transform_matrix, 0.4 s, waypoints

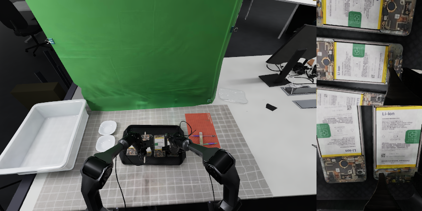R 308 -83 38, 10 1 -99, -8 -100 -2, 46. L 317 100 38, 2 -18 -98, -100 -7 -1, 16. Camera -85 2 943, 66 -1 -75, -5 -100 -3
right matrix: 0.992 -0.078 0.103 0.308 -0.079 -0.997 0.008 -0.083 0.102 -0.016 -0.995 0.038; gripper: 0.046
left matrix: 0.069 -0.997 0.020 0.317 -0.981 -0.071 -0.182 0.100 0.183 -0.007 -0.983 0.038; gripper: 0.016

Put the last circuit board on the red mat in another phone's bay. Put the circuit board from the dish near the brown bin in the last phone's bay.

right matrix: 0.993 -0.073 0.090 0.307 -0.073 -0.997 -0.003 -0.084 0.090 -0.004 -0.996 0.033; gripper: 0.043
left matrix: 0.075 -0.997 0.011 0.315 -0.980 -0.075 -0.182 0.100 0.182 0.003 -0.983 0.032; gripper: 0.012
